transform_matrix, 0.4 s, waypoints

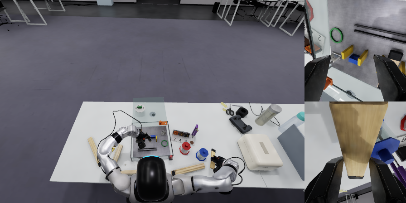R 162 -415 111, 46 6 -88, 40 88 27, 28. L 277 21 154, 0 -47 -88, -13 87 -47, 50. Camera -108 13 1027, 65 -3 -76, -3 -100 2
right matrix: -0.791 0.399 0.463 0.162 0.478 0.876 0.063 -0.415 -0.381 0.271 -0.884 0.111; gripper: 0.028
left matrix: -0.991 -0.132 -0.002 0.277 -0.115 0.873 -0.475 0.021 0.064 -0.470 -0.880 0.154; gripper: 0.050

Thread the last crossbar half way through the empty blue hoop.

right matrix: -0.762 0.408 0.503 0.179 0.604 0.729 0.322 -0.370 -0.236 0.549 -0.802 0.172; gripper: 0.000
left matrix: -0.973 -0.221 -0.069 0.254 -0.100 0.670 -0.736 -0.014 0.209 -0.709 -0.674 0.196
